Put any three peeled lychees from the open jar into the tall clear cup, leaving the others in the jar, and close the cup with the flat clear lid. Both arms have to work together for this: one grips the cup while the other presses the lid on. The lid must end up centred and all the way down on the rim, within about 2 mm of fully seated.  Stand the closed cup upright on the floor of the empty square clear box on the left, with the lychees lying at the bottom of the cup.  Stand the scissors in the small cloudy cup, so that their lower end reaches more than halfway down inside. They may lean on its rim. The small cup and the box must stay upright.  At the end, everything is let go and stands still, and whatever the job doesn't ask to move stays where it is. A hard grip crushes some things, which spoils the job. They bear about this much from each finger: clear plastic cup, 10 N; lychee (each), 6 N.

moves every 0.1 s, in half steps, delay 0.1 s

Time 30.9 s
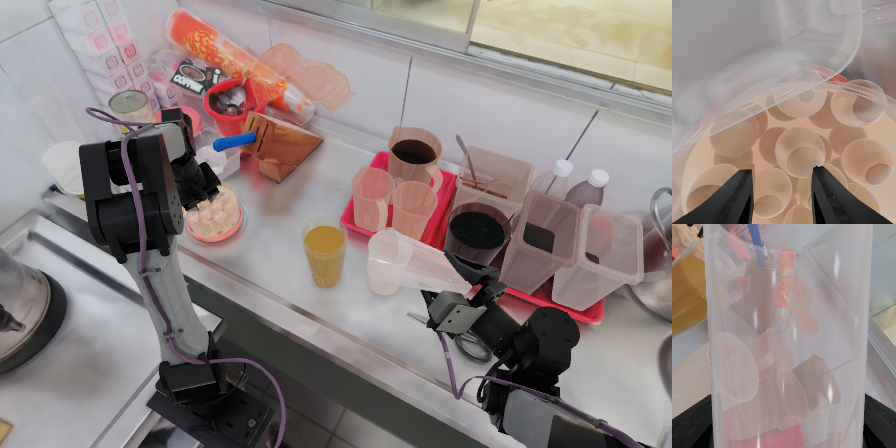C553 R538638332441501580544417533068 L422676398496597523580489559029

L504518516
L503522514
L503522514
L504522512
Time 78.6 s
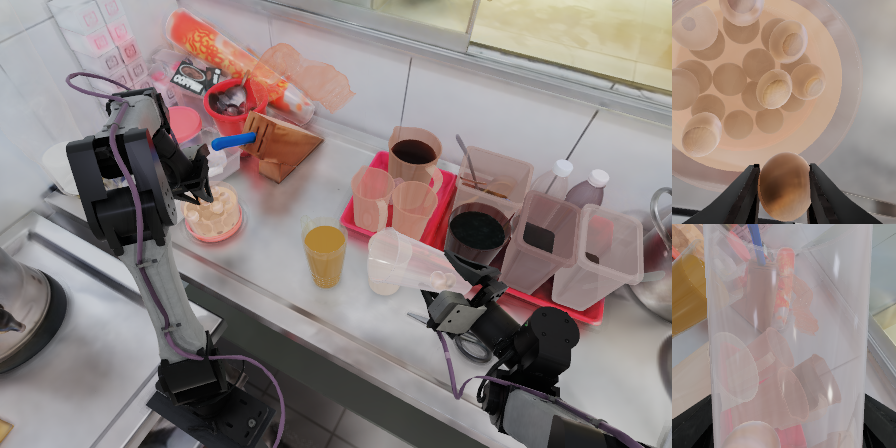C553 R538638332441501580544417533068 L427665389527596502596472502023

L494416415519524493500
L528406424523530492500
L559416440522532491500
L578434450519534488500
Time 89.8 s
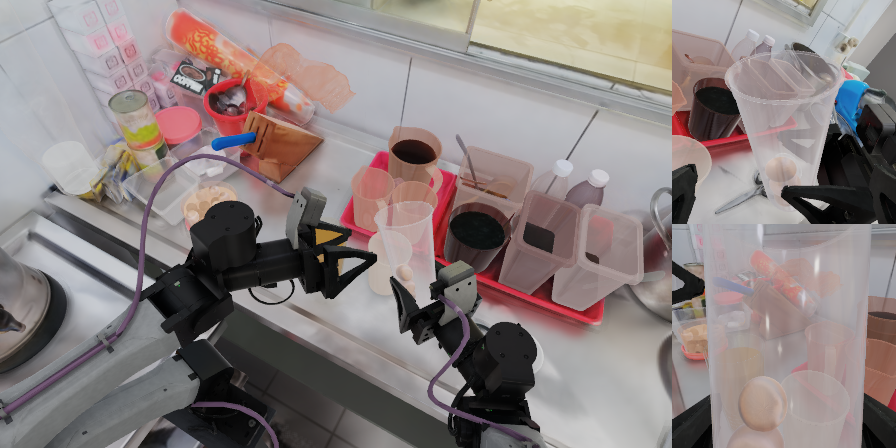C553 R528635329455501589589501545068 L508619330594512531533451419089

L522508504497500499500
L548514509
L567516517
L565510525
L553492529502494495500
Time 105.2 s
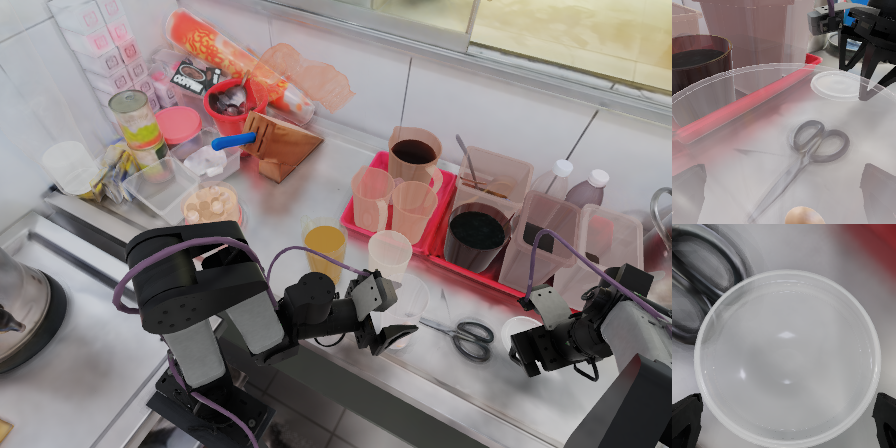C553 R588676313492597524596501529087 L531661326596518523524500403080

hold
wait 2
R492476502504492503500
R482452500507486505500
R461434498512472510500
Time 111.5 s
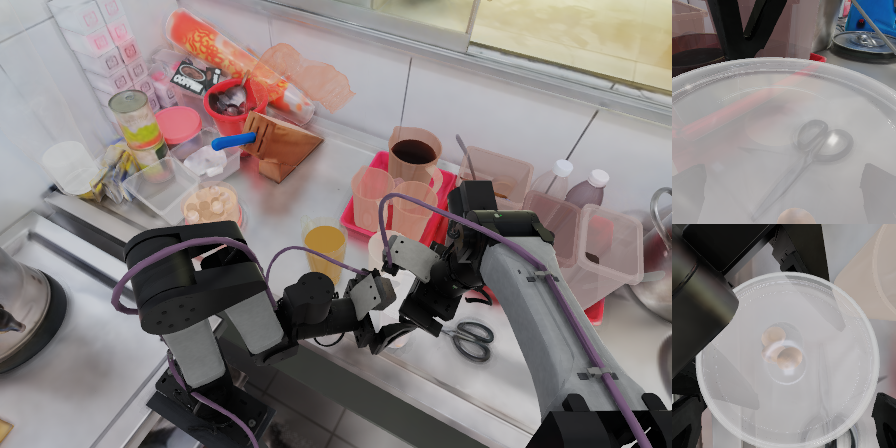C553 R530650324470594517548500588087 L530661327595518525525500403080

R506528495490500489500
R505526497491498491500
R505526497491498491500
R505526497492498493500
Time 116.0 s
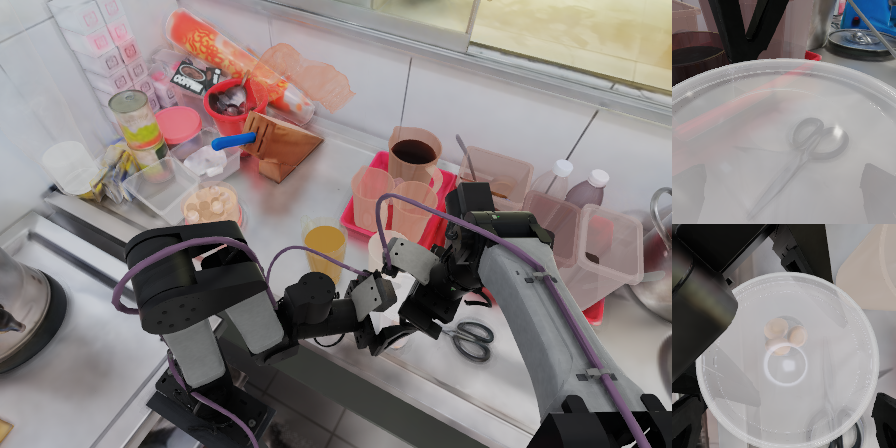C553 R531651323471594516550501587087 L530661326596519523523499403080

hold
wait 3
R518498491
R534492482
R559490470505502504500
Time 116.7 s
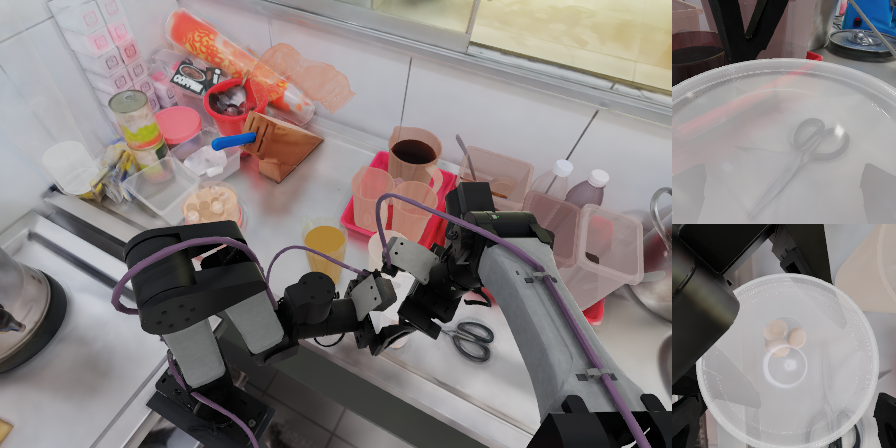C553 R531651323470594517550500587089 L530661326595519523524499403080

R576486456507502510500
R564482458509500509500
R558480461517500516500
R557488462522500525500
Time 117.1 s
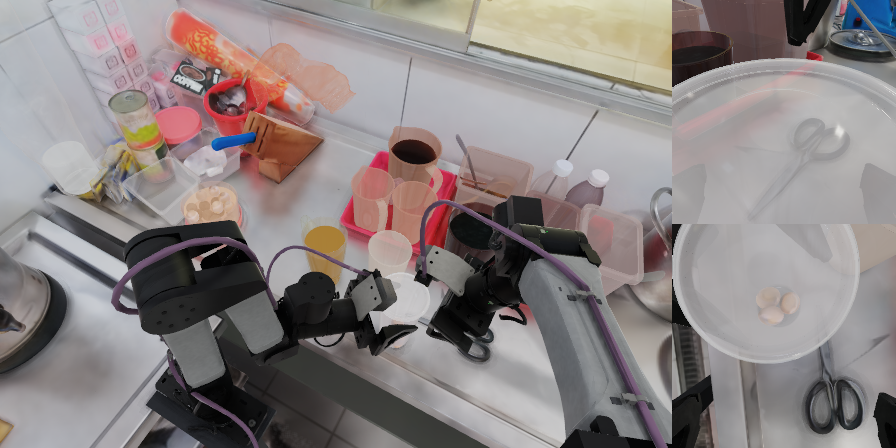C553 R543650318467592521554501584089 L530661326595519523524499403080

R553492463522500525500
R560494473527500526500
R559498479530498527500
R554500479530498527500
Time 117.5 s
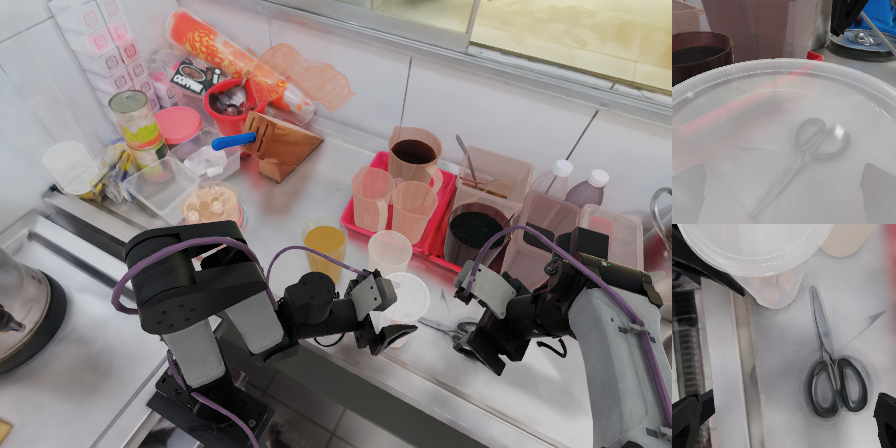C553 R554651312456584530560503580089 L530661326595519524524499403080

R560510485529500525500 L500482500
R557522493529498525500 L500464500
R563536495526498529500 L500450500
R543526496522496520500 L503468501
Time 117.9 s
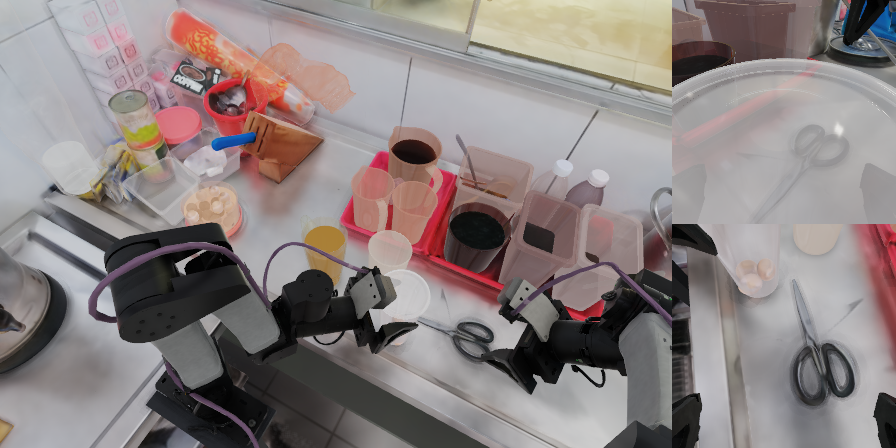C553 R566655309447574542563502577089 L530654326596514524524501403080

R543526500523496518500 L503478501496500509500
R545526504523498518500 L500484500493500513500
R554536504522500520500 L500466500495500512500
R554530504517502516500 L500466500496500509500
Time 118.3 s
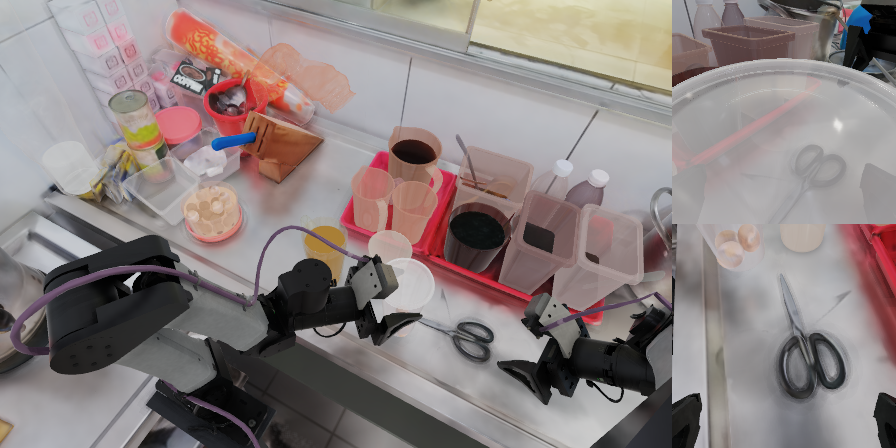C553 R574663309440564547564504576089 L530646326596513524524501403080

R532522513518500509500 L502476499495500512500
R514518518516500505500 L500490500491500514500
R503520519513500504500 L500488500493500513500
R501524515509500504500 L501482502494500510500
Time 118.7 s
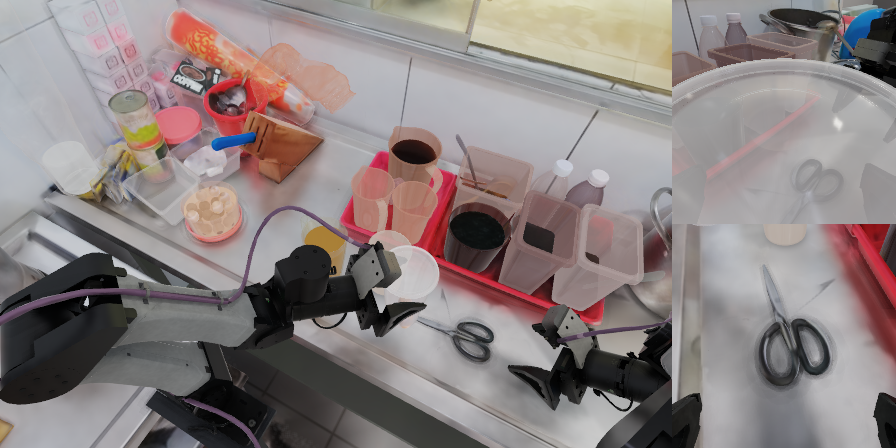C553 R578667310439559552565501576089 L530640327596514524524501403080

R497526511505500506500 L502484499495500507500
R497522508504500507500 L502488499495500507500
R496520505502500508500 L502490499497500506500
R495518503501500506500 L501486502
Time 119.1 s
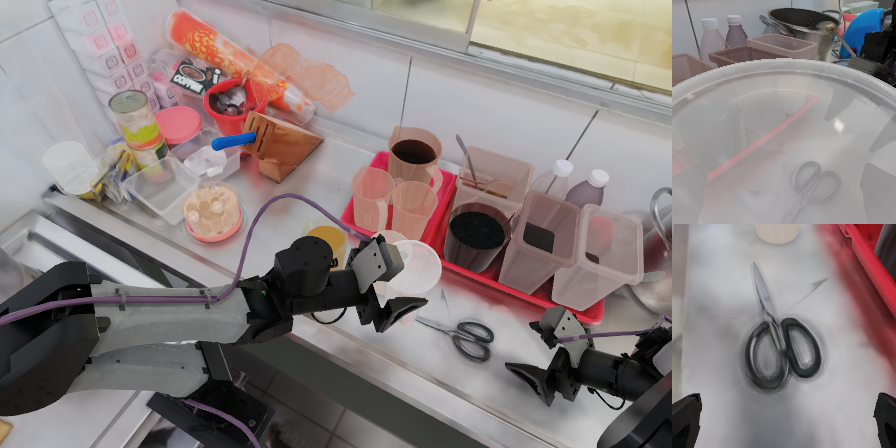C553 R579670312438557554565499576089 L530637327596517524525500403080

R493518504501500506500 L503482501
R493518504501502506500 L503480501
R494512501499502507500 L503484501
R495508498499502507500 L503490501
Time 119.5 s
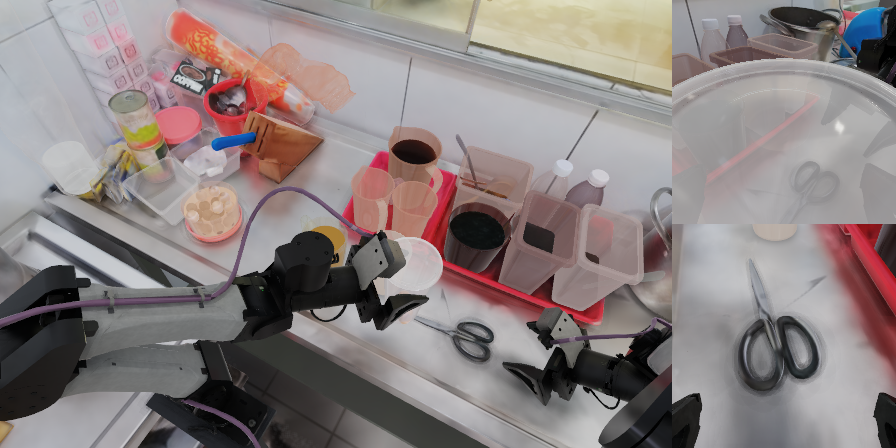C553 R579673314438556555565498576089 L530635327595518524525500403080

R495504498499502507500 L503494501
R494502497497502508500 L503494501
R493504495497500508500 L503492501
R493504495496500509500 L503492501
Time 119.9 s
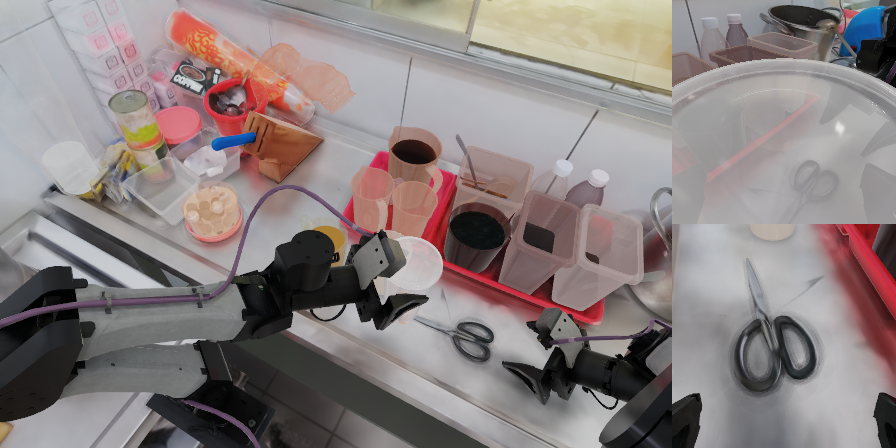C553 R579673314438556555565497576089 L530635327595519524525500403080

R493502495497500506500 L503490501
R495498494 L503494501
R496494497
R498496496
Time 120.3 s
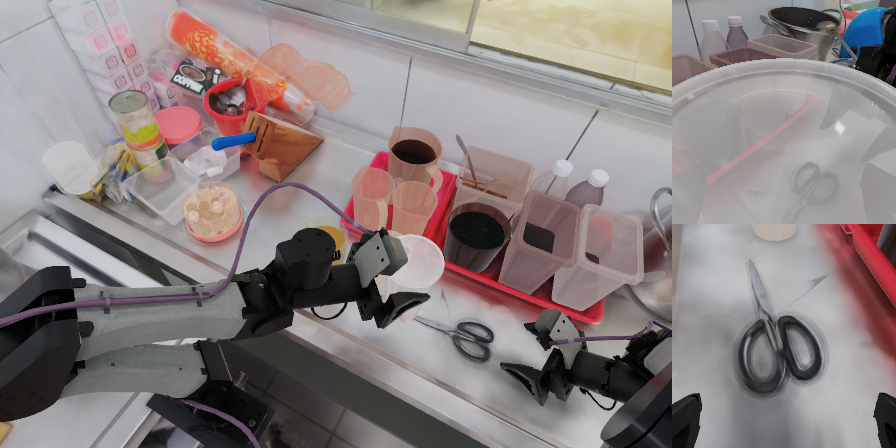C553 R578674314437555555565500576089 L530634327595518524525500403080

R499496498
hold
hold
hold
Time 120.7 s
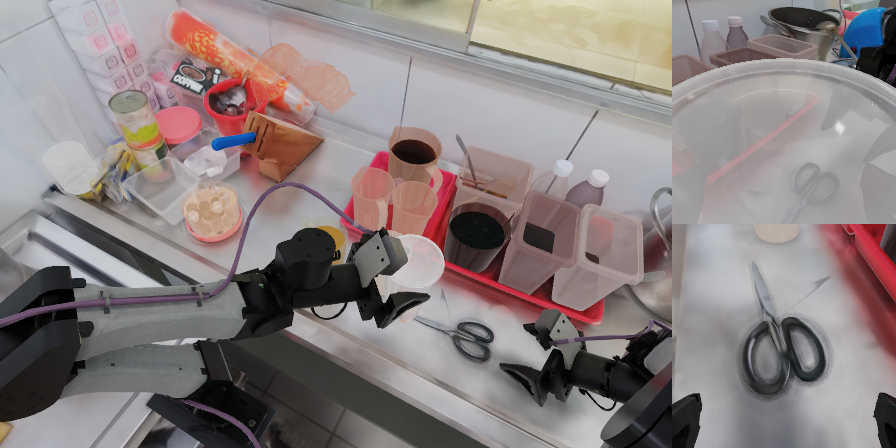C553 R578674313436554554565501576089 L530634327595518524525500403080

L495472503
L489442506
L477420512499496498500
L465418518500492500500
L455440521497490506500
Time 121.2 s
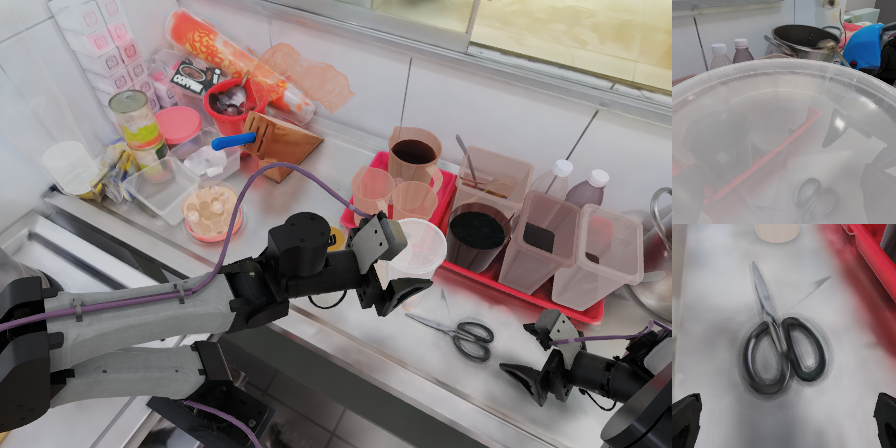C553 R578674313436554554565501576089 L528619329595513527527501404080

L467480515492494511500
L457502522490488512500
L446514530490480512500
L429508541493472508500
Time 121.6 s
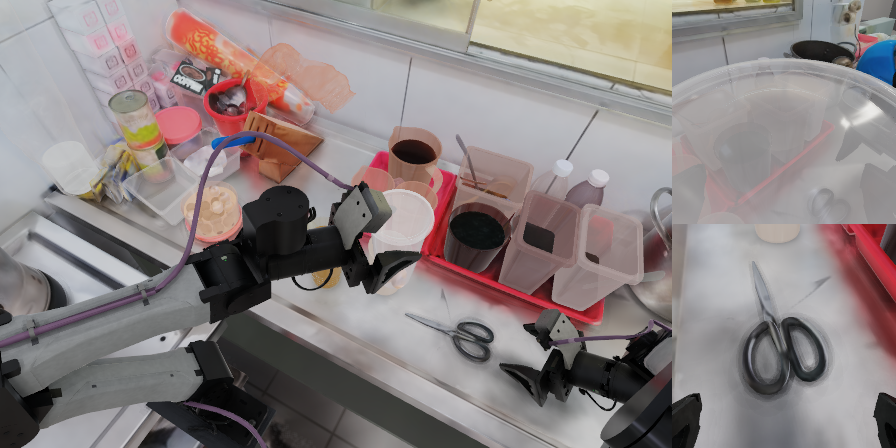C553 R578674313436554554565501576089 L522613332593514533533501406080

L446502530496480505500
L445504533496478505500
L442512539494474505500
L430514548494468505500
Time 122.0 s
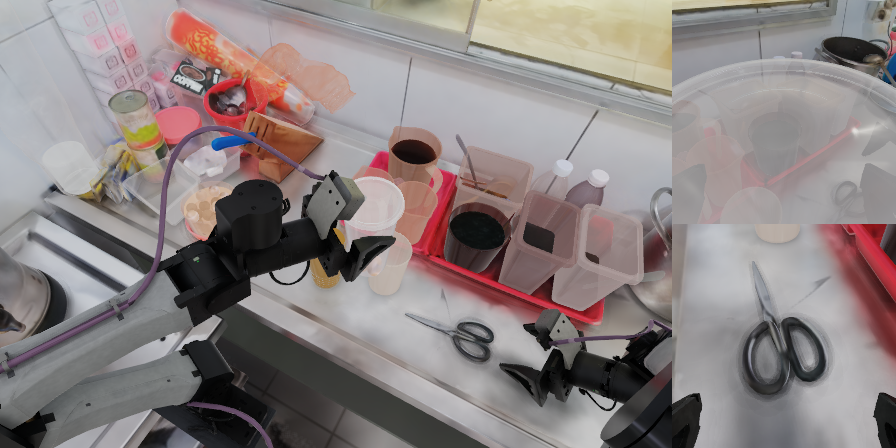C553 R578674313436554554565501576089 L513612338588516544545501411080

R497508504502504499500 L424510549496466502500
R493520508502508499500 L422514550495466503500
R489528510502510499500 L425520550495466503500
R490534516502510499500 L427526549493466504500
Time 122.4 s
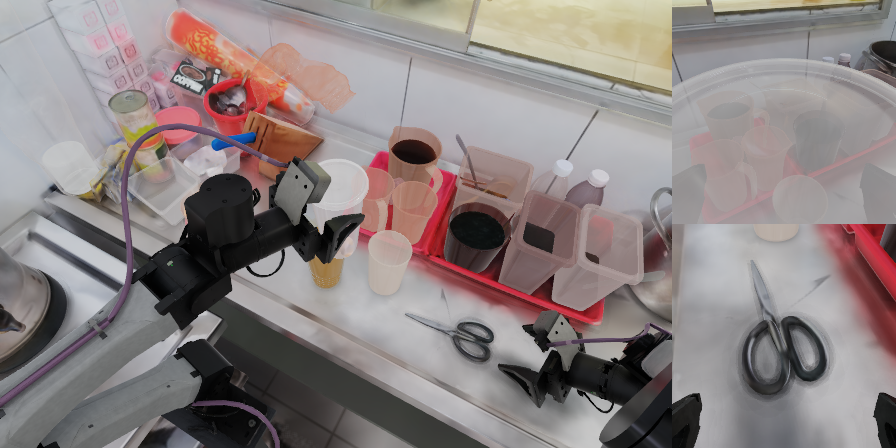C553 R576676313437555556567501574089 L498610347576514563564501423080

R493532522503512496500 L427528547493468504500
R494532523504512495500 L426532548491468505500
R494530523504512495500 L424532549492468502500
R497526524505512497500 L426534545492472502500
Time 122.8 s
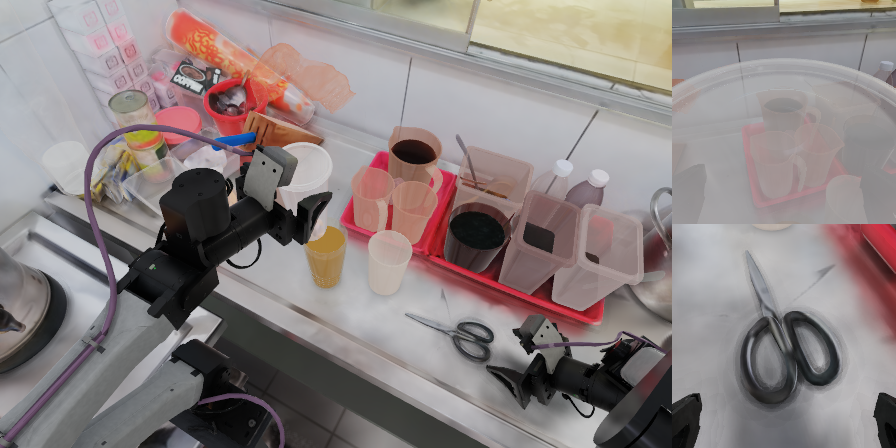C553 R574680314440555558570500572089 L487610354564514576576501436080

R499524523505510497500 L428534544492474502500
R501516520505508497500 L454532528494484501500
R501512520504504498500 L456534528494484501500
R498510517 L450536535494482501500
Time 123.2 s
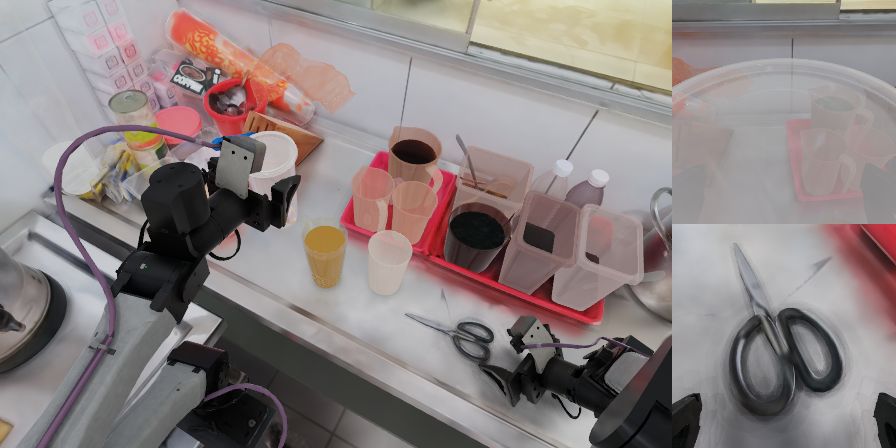C553 R573684316443555561572498569089 L474611361550515586586500450080

R494512514501498502500 L434534546494476501500
R494512510 L446530539496482502500
R494516510 L449528536498484501500
R492518511498498505500 L445526538500482500500
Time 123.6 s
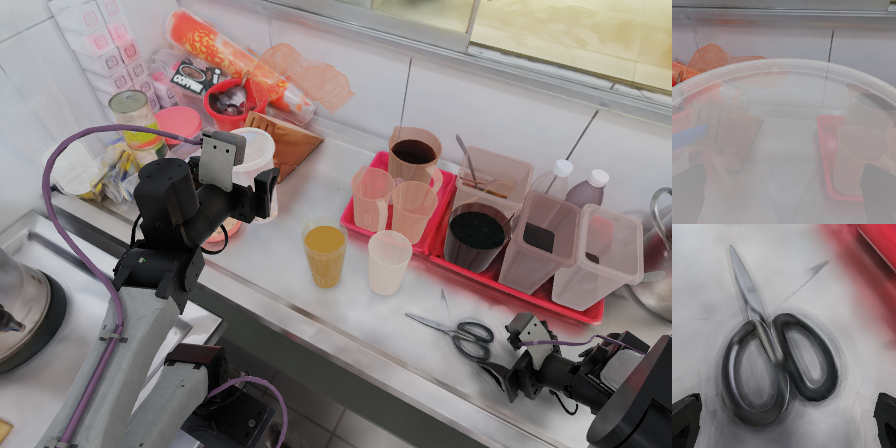C553 R572684317443555561572497570089 L465613367538517591592500462080

R490522512497496506500 L433526544500476500500
R492522511497498506500 L449526536500484500500
R493520513497498506500 L446526535500482500500
R492518511498496505500 L440524536503480501500
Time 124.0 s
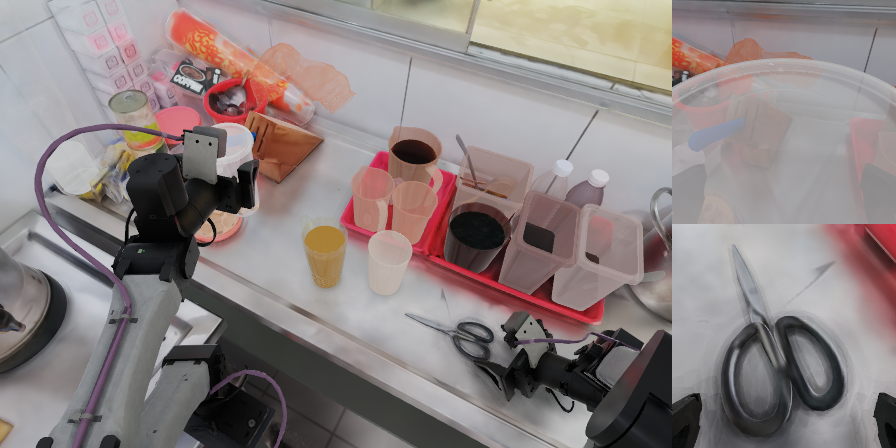C553 R571685318441555559570499571089 L454616373525518595597499475080

R491520514498496505500 L428524544503476501500
R492520511498498505500 L444524536500482500500
R490518512497496504500 L440522536500480500500
R489516513 L433520537503476501500
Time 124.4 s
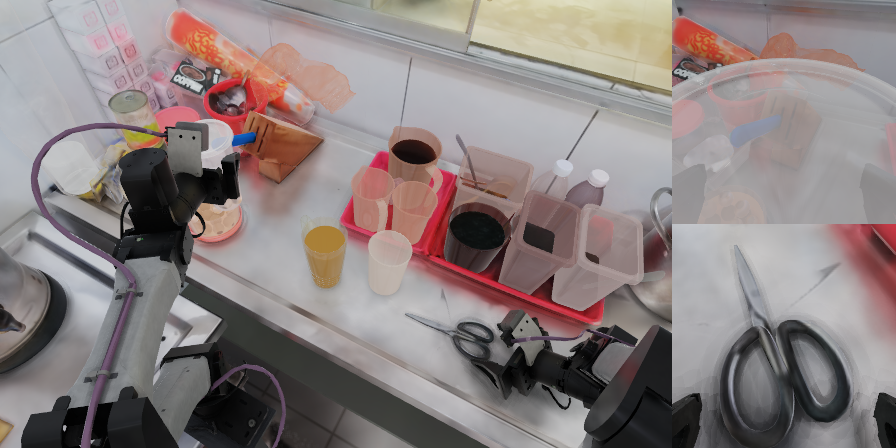C553 R570686319440555558569499573089 L444620380515520597599499485080

R488518515497496504500 L420514542505470502500
R491518514 L436510533505476502500
R493518513497496504500 L434508534505476502500
R494516514 L429502537507474501500
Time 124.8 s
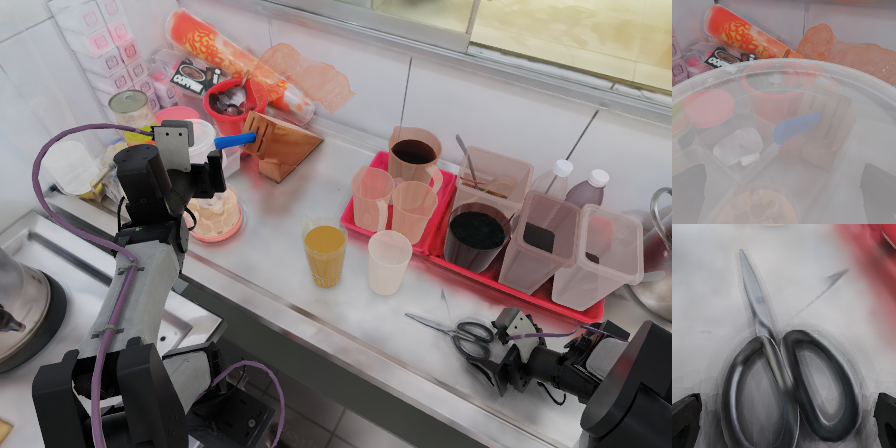C553 R568686320438555556567500574089 L434623385502521598600500498080

R490516516499494503500 L417504543507470501500
R490516512 L433496535507476501500
R490518512 L432488538510474502500
R489518510497496504500 L429486541512474501500
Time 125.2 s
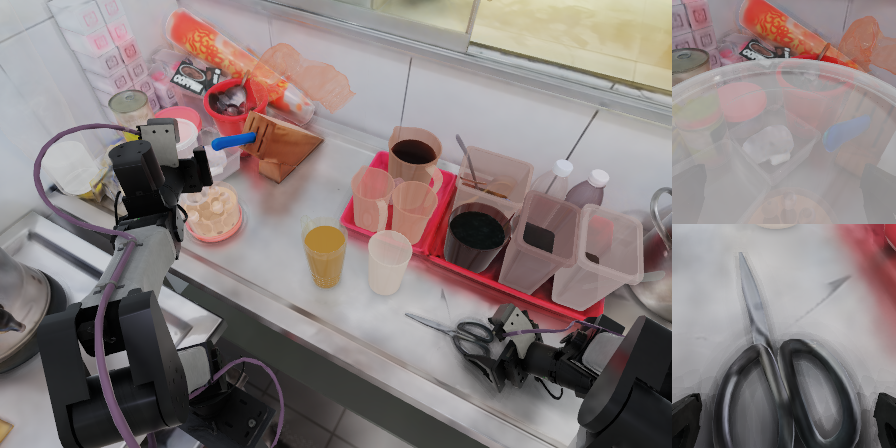C553 R567686322437555555565499576089 L423626391489523597599501511080

R486518512497494504500 L417494548511470499500
R490518512 L431498536509476500500
R493516508 L434500539509478500500
R496516505 L435500545509478500500
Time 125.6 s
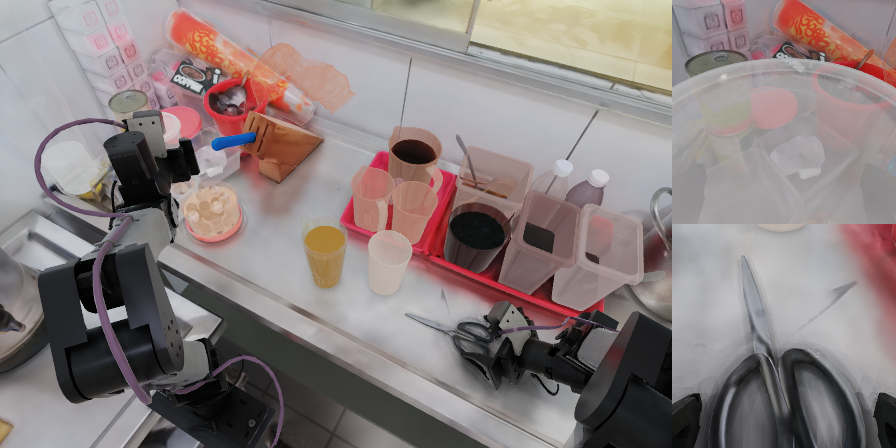C553 R565686323436555553563499577089 L414628397479522595598501521080

R496516502 L429506555509478500500
R496516502 L441508542507480501500
R496516502 L449508536507484501500
R497512504 L458502533509488500500
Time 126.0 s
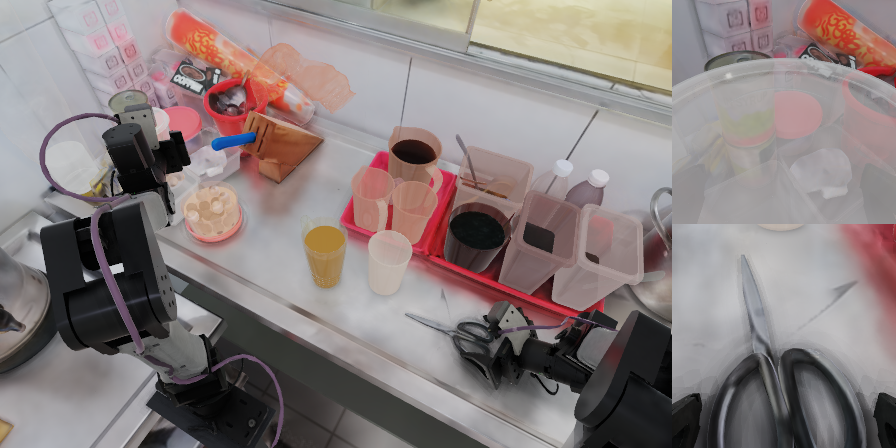C553 R565687323435555553563500577089 L406631404471522593595501530080

R500506504 L461502534509490500500
R502500504 L466504529506492499500
L471506522506492499500
L473504518506492499500
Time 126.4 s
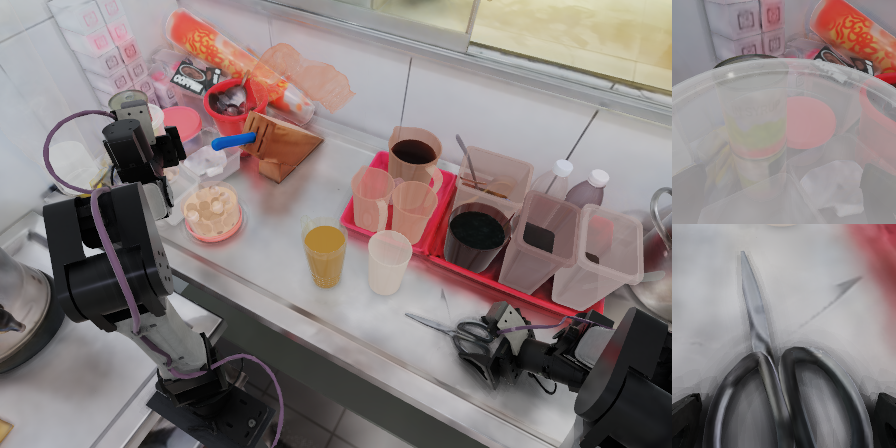C553 R565688324435555552563501578089 L402632409468521592594501533080

L476506515506494499500
L478506514504494498500
L478506514504494498500
L479506516504494498500
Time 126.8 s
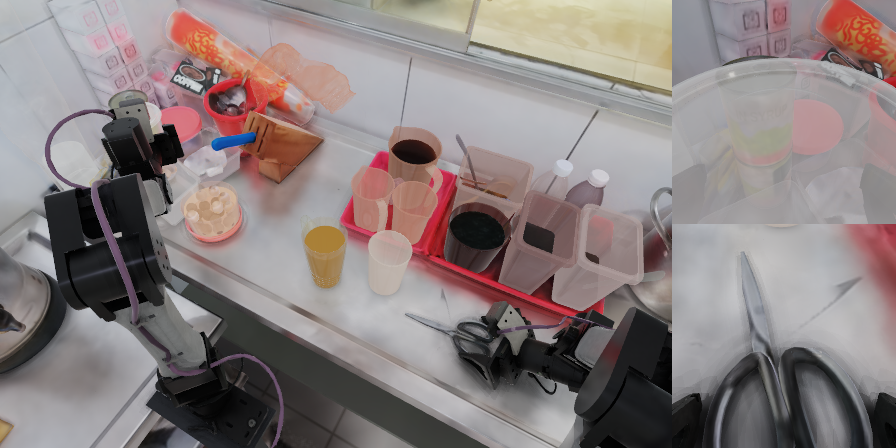C553 R565688324435555552563501578089 L399633412466520592594501535080

L481508512504496498500
L485508506
L488506502
L489504501
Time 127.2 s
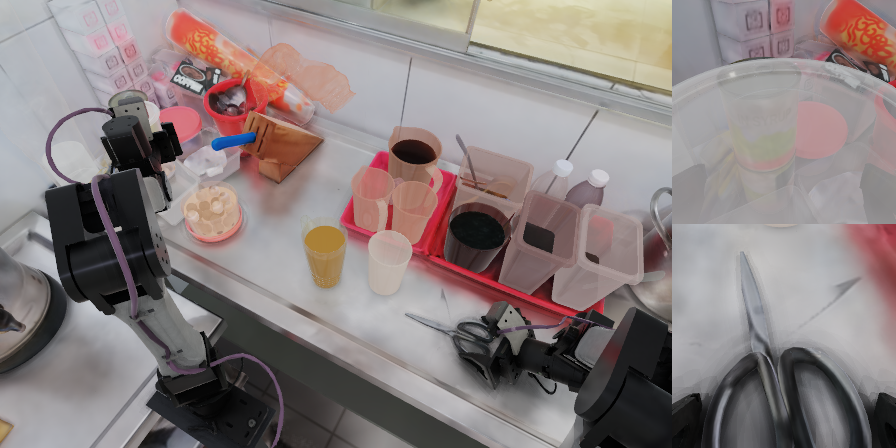C553 R565688324435555552563501578089 L398634413465520592593501535080

L489504501
L489504501
L491506500
L496504500
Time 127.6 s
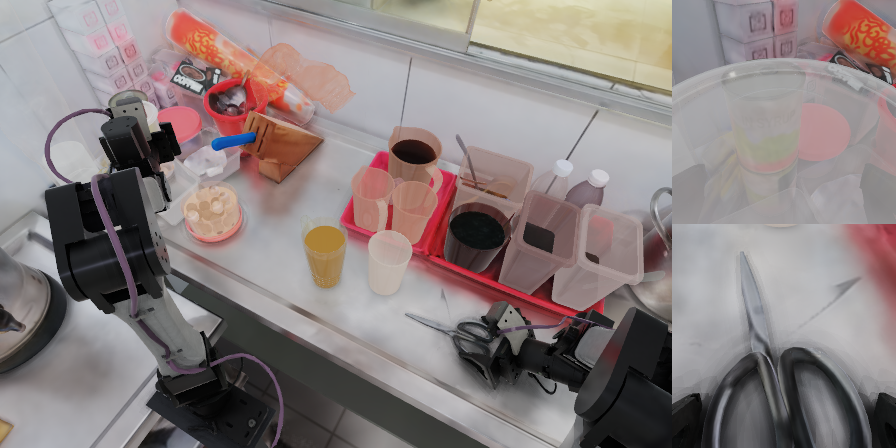C553 R565688324435555552563501578089 L397634413464519591593501536080

hold
hold
hold
L500504500
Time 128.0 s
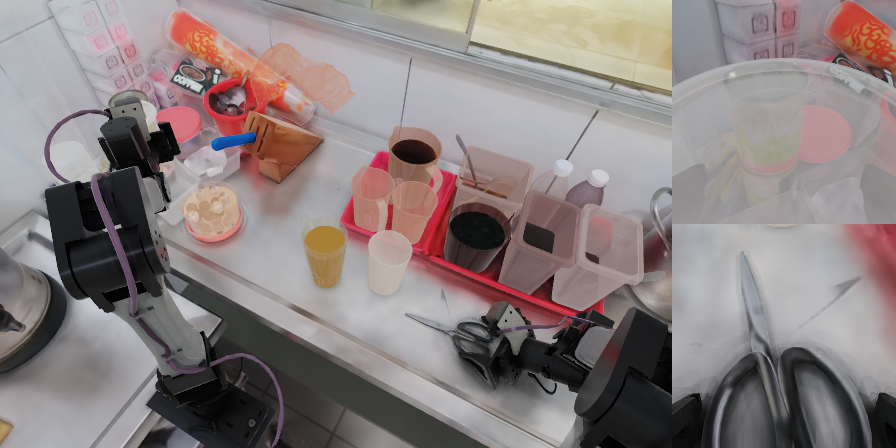C553 R565688324435555552563501578089 L397634413464518592593500537080

L500504500
R500502500500500500466 L500516500
R500502500500500500466 L500526500
R500500500500500500481 L502536499
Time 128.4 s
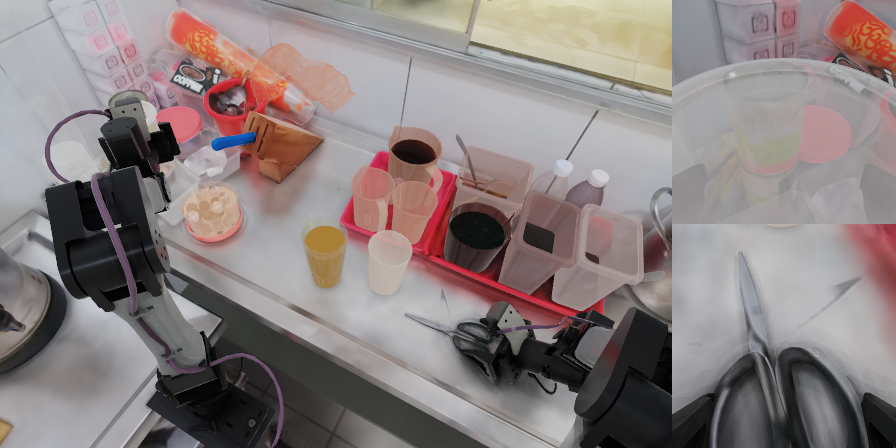C553 R565688324435555552563501578074 L396634414464518592593500537080

R500500500500500500482 L503542496
R499502498500500500482 L503546494
R500500500 L503544494
L503542494
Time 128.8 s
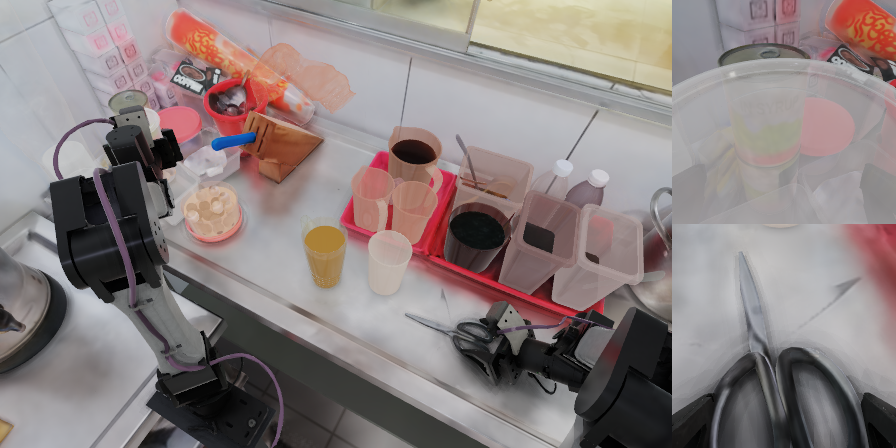C553 R565688324435555552563501578073 L396639414464518591593500537080

L503540494
L503540494
L503542494
L503542494
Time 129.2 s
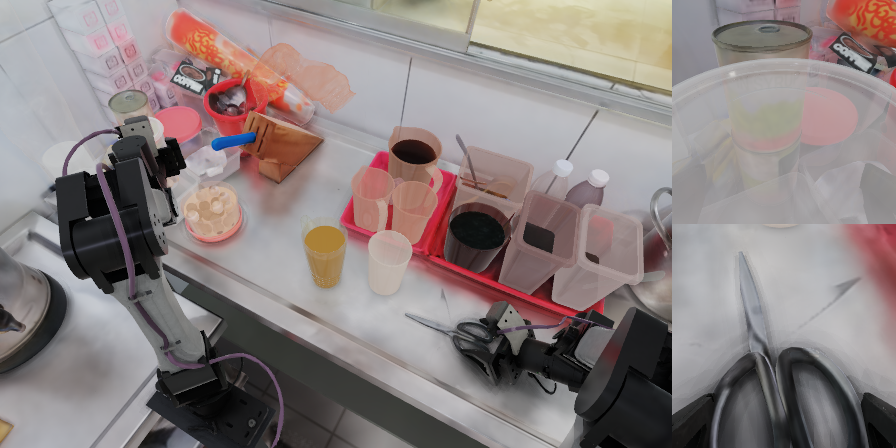C553 R565688324435555552563501578073 L396646414464518591593500537080

L503542494
L503540494
L503538494
L503538494
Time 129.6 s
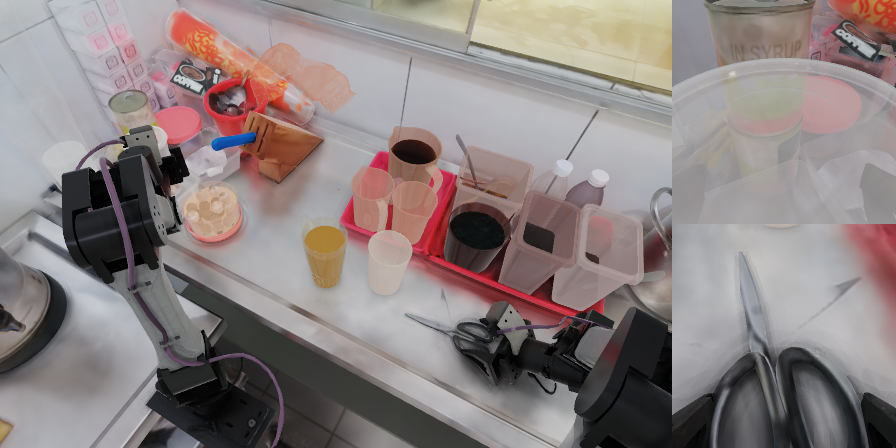C553 R565688324435555552563501578073 L396651414464518591593500537080

L503536494
L503530494
L504526491
L504524491
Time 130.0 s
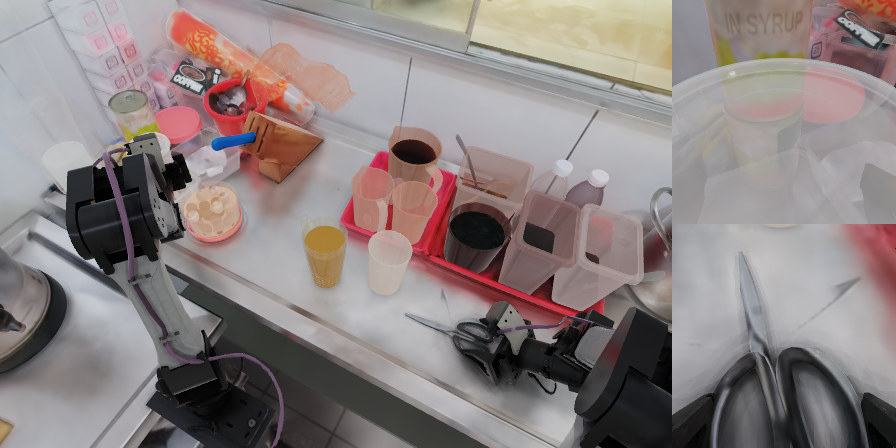C553 R565688324435555552563501578073 L396655414464518592593500537080

L504524491
L505528493
L504530491
L504528491
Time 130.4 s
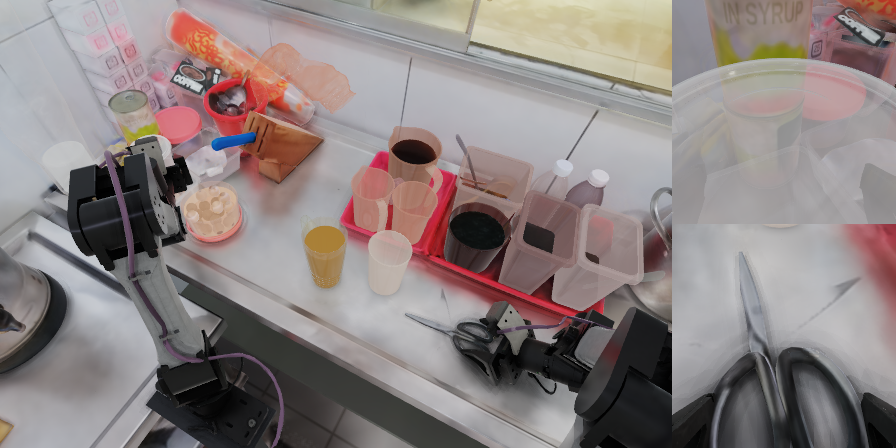C553 R565688324435555552563501578073 L396657414464517592593500537080

L504524491
L504518491
L504514491
L504516491
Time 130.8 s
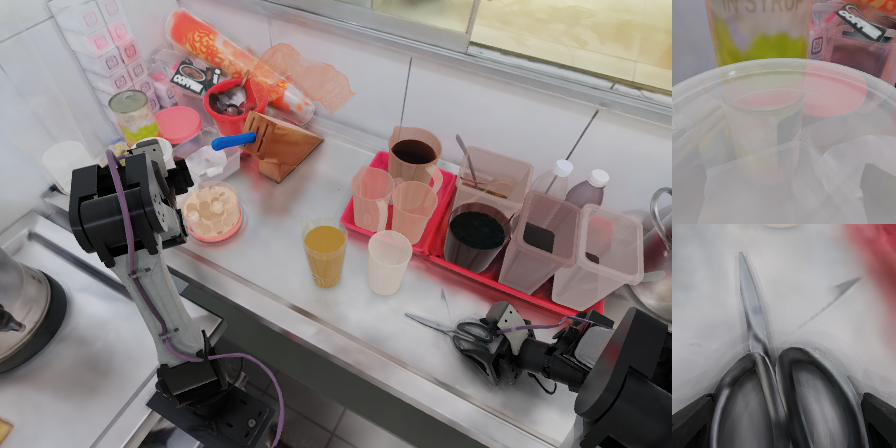C553 R565688324435555552563501578073 L396658414464517592593500537080

L504518491
L504518491
L503516494
L503510496
